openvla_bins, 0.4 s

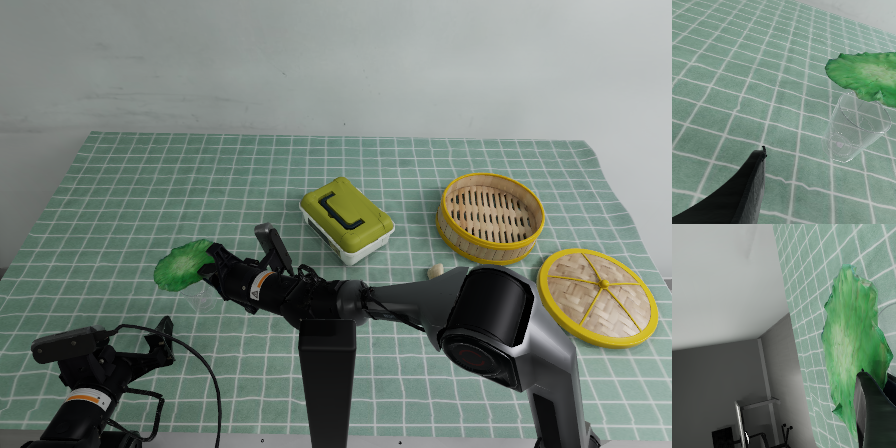R -216 79 720, -81 -12 57, 30 74 60, 4. L -310 166 658, -2 -44 90, 97 -22 -9, 100. Camera 739, 1 -65 -76

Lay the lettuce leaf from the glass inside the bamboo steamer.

128 128 128 128 128 128 0 128 128 128 128 128 128 255
